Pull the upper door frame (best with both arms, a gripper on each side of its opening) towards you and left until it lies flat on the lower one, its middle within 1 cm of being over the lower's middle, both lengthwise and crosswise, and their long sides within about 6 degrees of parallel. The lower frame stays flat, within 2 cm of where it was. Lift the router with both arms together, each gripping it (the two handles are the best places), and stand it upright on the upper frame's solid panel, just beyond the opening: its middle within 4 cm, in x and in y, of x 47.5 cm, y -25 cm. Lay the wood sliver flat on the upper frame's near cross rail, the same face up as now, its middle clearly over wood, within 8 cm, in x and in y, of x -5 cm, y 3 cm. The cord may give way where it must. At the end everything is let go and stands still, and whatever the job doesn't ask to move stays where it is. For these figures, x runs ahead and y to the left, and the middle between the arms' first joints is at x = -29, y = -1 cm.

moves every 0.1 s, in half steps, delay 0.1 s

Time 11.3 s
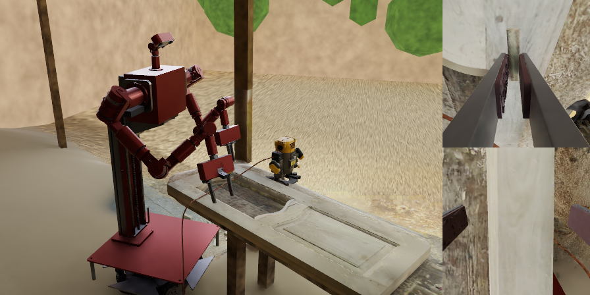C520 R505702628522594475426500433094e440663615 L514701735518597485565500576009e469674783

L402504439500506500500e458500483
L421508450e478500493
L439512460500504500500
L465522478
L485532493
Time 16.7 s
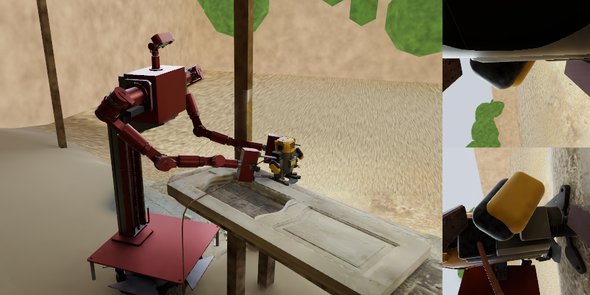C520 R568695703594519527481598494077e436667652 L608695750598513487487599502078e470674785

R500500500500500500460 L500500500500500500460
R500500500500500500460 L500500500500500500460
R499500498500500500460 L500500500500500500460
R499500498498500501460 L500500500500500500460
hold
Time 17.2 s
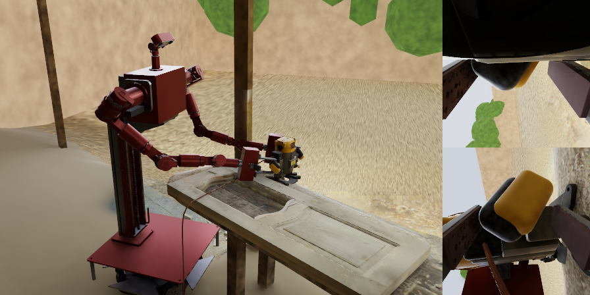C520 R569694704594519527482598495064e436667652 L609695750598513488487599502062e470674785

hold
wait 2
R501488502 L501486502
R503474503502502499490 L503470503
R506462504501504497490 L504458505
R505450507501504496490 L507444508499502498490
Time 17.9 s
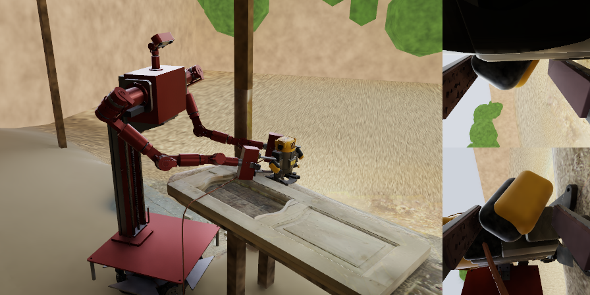C520 R569693703595521525480598496064e436667652 L608694750598517486484599504062e469673783

R504440505499504496490 L506432504
R503434501499504496490 L503430503
R501436491500506494490 L501432496499502498490
R502436482502506493490 L498430488497504497490
R504452458501506496490 L494446470497506497490
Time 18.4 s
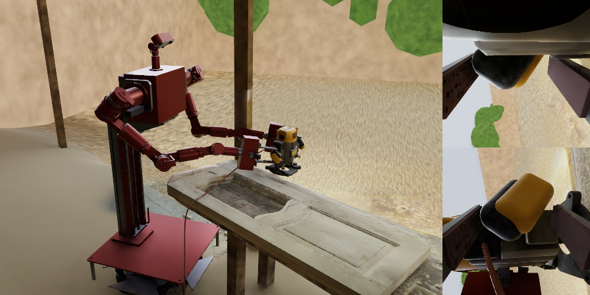C520 R569677702596517520484599497063e435667653 L609677750597516483485599504062e467670776

R509466435501508496490 L487464452497506499490
R512480426502508495490 L484480444500506500490
R512492419502508495490 L485490440499506498490
R513496417498508494490 L486492441499506498490
R514494419498508494490e507502447 L485492440499508498490
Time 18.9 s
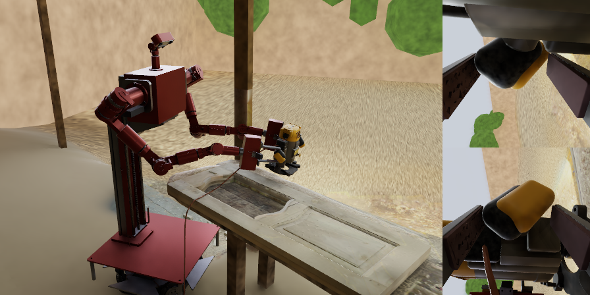C520 R571673686598514514486599499060e435669646 L605673737596515478485599504060e465667771

R514492421501506496490e507500447 L484492438499508498490
R514494419501506496490 L484492438498508501490
R514494419499508496490 L484490438498508501490
R514496421499508496490 L484490438497508499490
R515494423497506497490 L484490436499510498490
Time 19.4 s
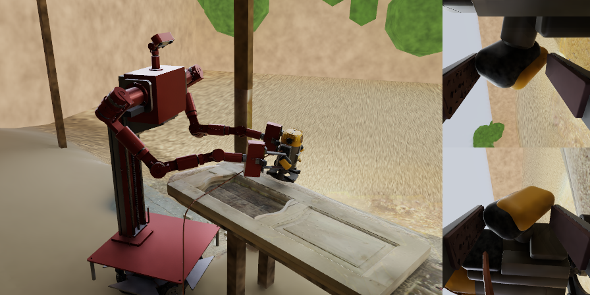C520 R576673662599510507490599502060e435669633 L600674718594517469484599506058e466666770

R515494423497506497490 L484490436502510499490
R514494421497506497490 L483488434502510499490
R513494423493506498490 L483490434499512498490
R516494424493508498490 L483492434499514498490
R516492424492506496490 L483490434502512499490
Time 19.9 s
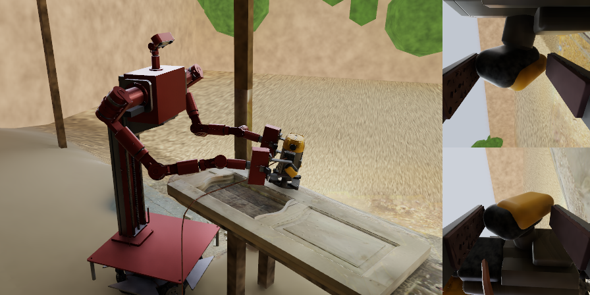C520 R579674642599510500490599505059e437667623 L595674700589518459483598506058e469665768

R515490427492506496490 L483490434504512499490
R516492426493506498490 L480490433504514499490
R516492426494506500490 L480492433504516499490
R516490426493506498490 L482492430504516499490
R515490427493506498490 L482492430506516498490
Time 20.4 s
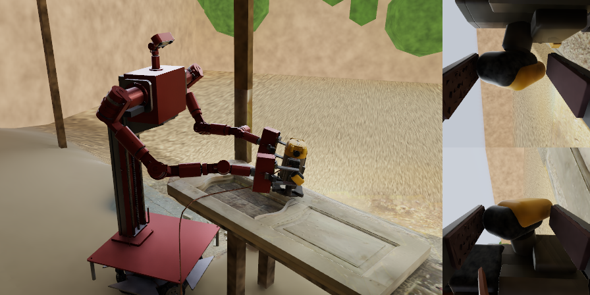C520 R583674624599510494490599505059e439664615 L590673683584520449481598507059e474663767

R515492429494506500490 L482492430506516498490
R517490428494506500490 L482492430505516496490
R515490429496506499490 L482494430505518496490
R516490431496506499490 L481494428508520497490e551478499
R517492433496506501490 L482492430508518497490
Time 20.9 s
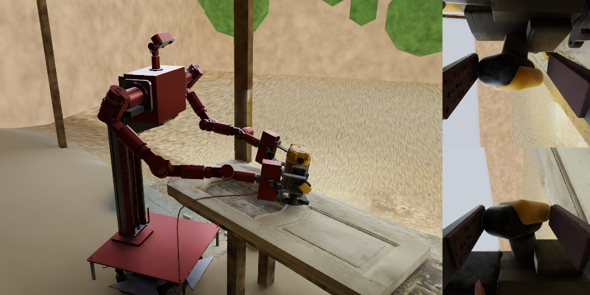C520 R587675604599511488489599504058e443658608 L584673664574522437480597510061e482658765

R515496440496506501490 L485498440505518496490
R500500500500500500490 L500500500500500500490
R500500500500500500490 L500500500500500500490
R503500454 L494514489
R504492494 L502494506
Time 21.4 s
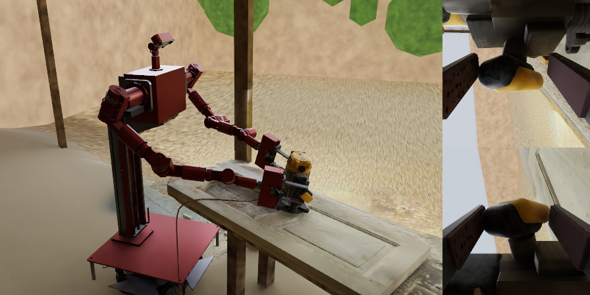C520 R587680597598515484486599506058e444656606 L581676656568526432478596515061e488655764

R503486501 L506488506
R499494504 L504494499
R499496503 L502494495
R501492502 L503492497
R503492501 L504492499
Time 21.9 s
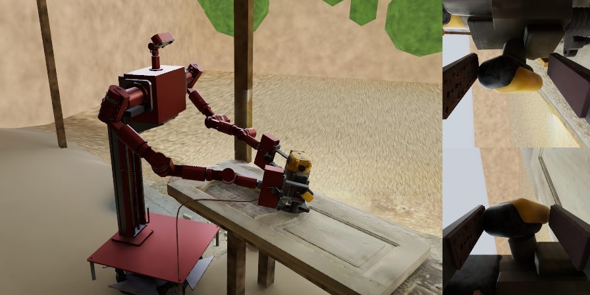C520 R587679596598514484486599505058e445656606 L580676655567526431477596514062e488655764

R505480502497498497490 L504486501502500493490
R506468506496496495490 L505478502503498490490
R509464507495496493490 L506476504502498489490
R509466507494496494490 L503478503502500489490
R508480497495498498490 L500488494504504492490
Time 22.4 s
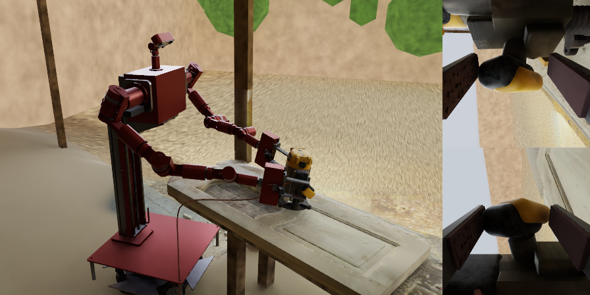C520 R588675596598512485489599504058e445655605 L581672656569523432481597513062e488654763

R505492485 L496498482504506494490
R505498479497502499490 L495502474504508494490
R508500474 L494504470507510495490
R506510481498502501490 L497514480507508495490
R505518490 L499524490506506494490
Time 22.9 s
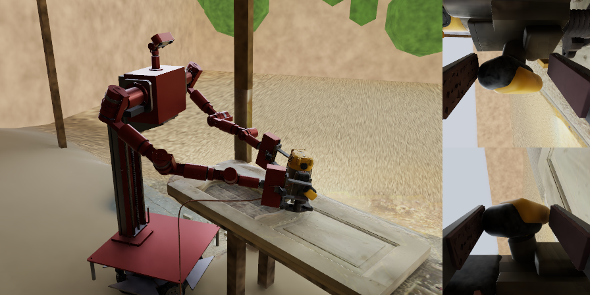C520 R589676592598511484489599503058e447653604 L581674652566524429480597513062e492652764

R503518497 L501524496506506492490
R502512499 L501518497506506492490
R502510499499502498490 L502514499507506491490
R503510501 L501514502507506491490
R503510503 L500514500506504494490
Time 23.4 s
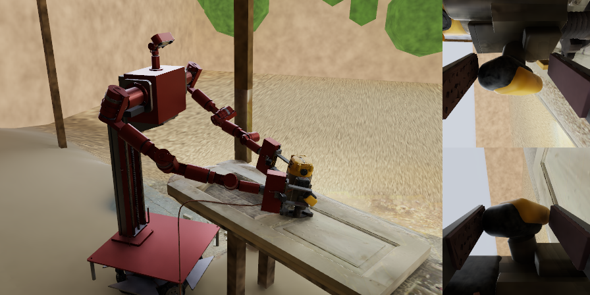C520 R589681591598511483489599502058e449653608 L581680651564524427480597514062e497650765

R503510501 L502516499506504494490
R503504501 L500508500506504494490
L501500502506502494490
L500502500506502494490
L500502500506502494490
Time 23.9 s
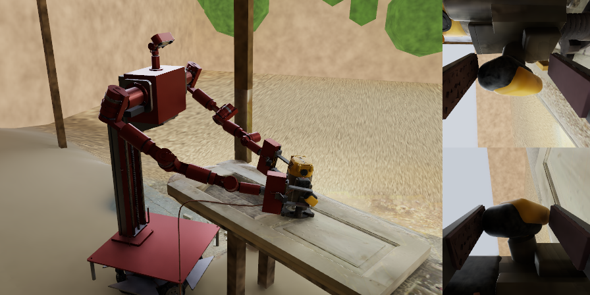C520 R590681591598509483491600501058e450652610 L581680650563523426482597514062e499649766

L500502500506502494490
L500502500506502494490
L500500500506502494490
L500502500504502494490
L500502500504502494490
L501502502506502494490
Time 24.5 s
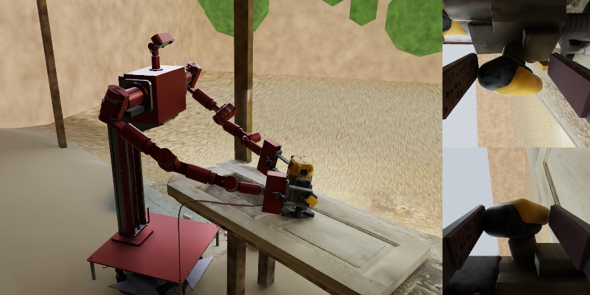C520 R590681591598509483491600501058e450652610 L581680650563522426482597514062e499649766

L500502500504502494490
L500502500504502494490
L500500500504502494490
L500500500505500496490
L500502500505500496490
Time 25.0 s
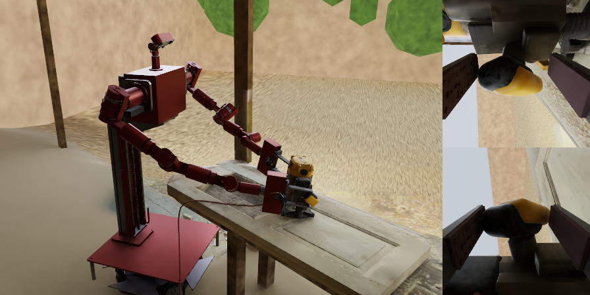C520 R590681591598509483491600501058e450652610 L581680650563522426482597515062e499649766

hold
hold
hold
hold
L500500500501502497533
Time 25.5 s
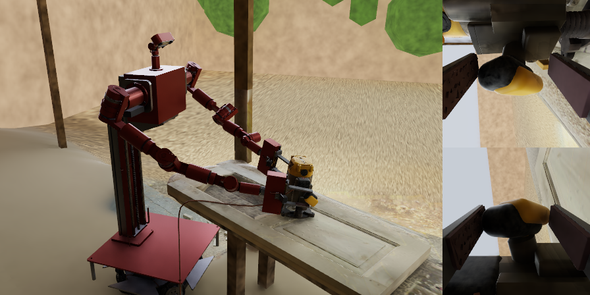C520 R590681591598509483491600502058e450652610 L581680650563522426483597515063e499649765

L500500500501502497533
L500498500489496512524
L500498500493496509500
L500500500496498506500
hold
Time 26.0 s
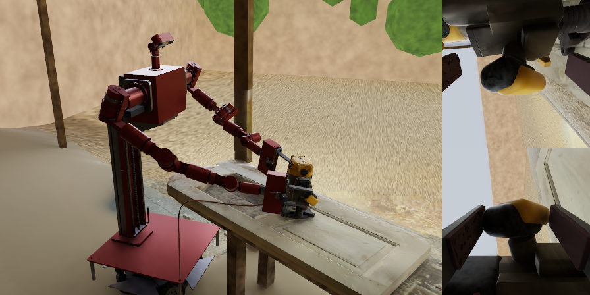C520 R590681591598509484491600499058e450652610 L581681650563523426487597519095e498650766

hold
R495500485503504501490 L491496512
R492500471503508501490 L482490521
R491500467502508499490 L477490536
R489500462502508499490 L471486544
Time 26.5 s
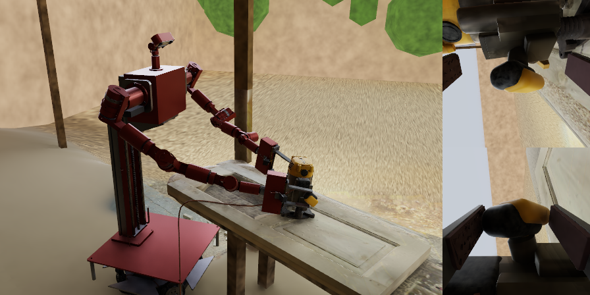C520 R589681589598510481490600500058e449653610 L577678652562523425487597518095e495654768

R490500461502508499490 L483486536499498503500
R491498463502508499490 L498490524
R491498467502506499490 L500494513
R491500467502506499490 L501498504
R495498480502504499536
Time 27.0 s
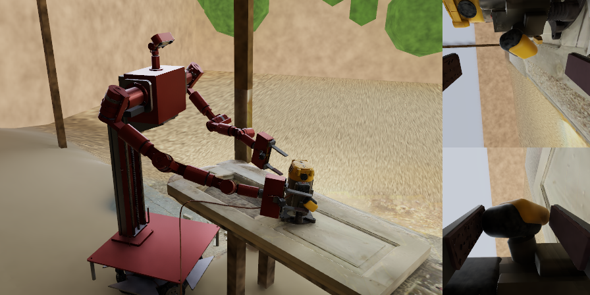C520 R587681579596510474490600501059e448653609 L574675658563523425485597517095e490662774

R499498496502502499536
R499500498500500500525
R500500500500500500505
hold
hold
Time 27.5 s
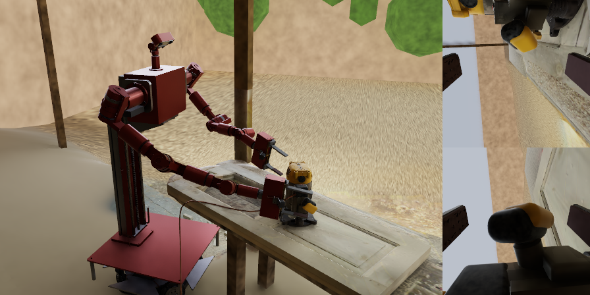C520 R586681576596510472490600502093e448653608 L574675658563523425485597517095e490662774

hold
R480496505
R462492511
R441490512
R428484513 Le512500509
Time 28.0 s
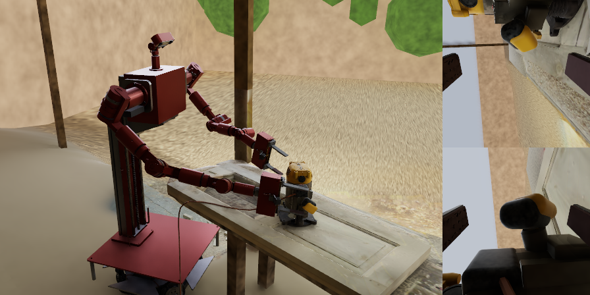C520 R579677580596509473491600502093e438660607 L574675658563523425485597517095e490662774

R424478514 Le512500509
R426476511
R427476511
R427474511
R443482507
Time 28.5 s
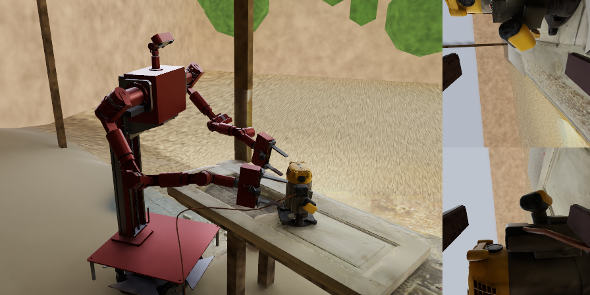C520 R562671583596509473491600502093e421670605 L574676659563523426485597518095e491662775

R461488503
R481494500
R495500498
hold
hold
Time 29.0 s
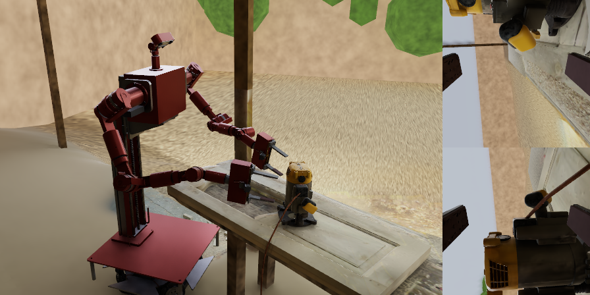C520 R555668584596509473491600502093e414672604 L574675659563523426485597518095e491662775

hold
hold
hold
hold
hold
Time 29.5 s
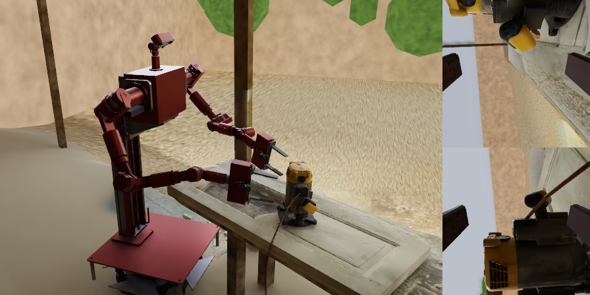C520 R555668583596509473491600502093e413672604 L574675659563523426485597518095e491662775

hold
hold
hold
hold
hold
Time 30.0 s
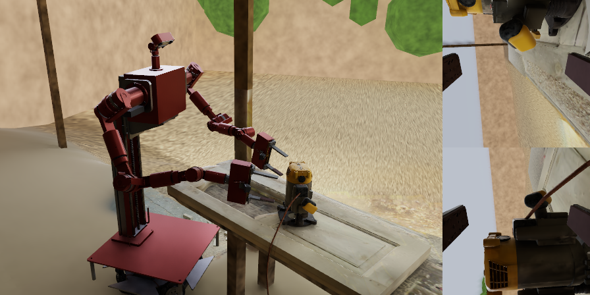C520 R555668583596509473491600502093e413672604 L574675659563523426485597518095e491662775

hold
hold
hold
hold
hold
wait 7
done
